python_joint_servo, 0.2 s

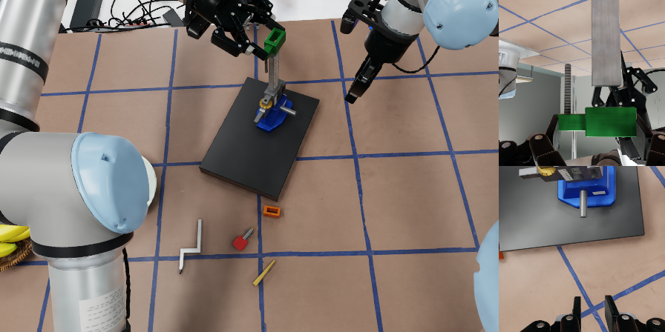R joints 86 -67 82 -96 -75 -65, 616 -216 182, -14 28 -95, 84 -47 -26, 26. L joints -95 -145 -29 -144 34 -38, 661 -45 294, -48 -79 -38, 86 -51 -1, 66. Camera 171 -20 808, 41 4 -91, -2 -100 -5
right.servo_j([1.493, -1.166, 1.440, -1.678, -1.312, -1.131])
right.gripper.move(0.026)
left.servo_j([-1.660, -2.531, -0.507, -2.516, 0.587, -0.663])
left.gripper.move(0.066)

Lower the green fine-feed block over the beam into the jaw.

right.gripper.move(0.025)
left.servo_j([-1.659, -2.515, -0.554, -2.477, 0.588, -0.662])
left.gripper.move(0.026)
